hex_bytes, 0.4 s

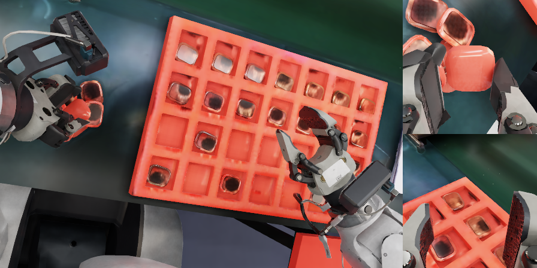R 385 543 -41, -60 9 79, 79 -8 61, 50. L 81 620 -26, 65 75 -9, 42 -46 -78, 29. Camera 709, 40 91 -9, 92 -40 0

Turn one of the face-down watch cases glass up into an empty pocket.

7D262792AB699236ED96CAB8A08908360A17560DE3
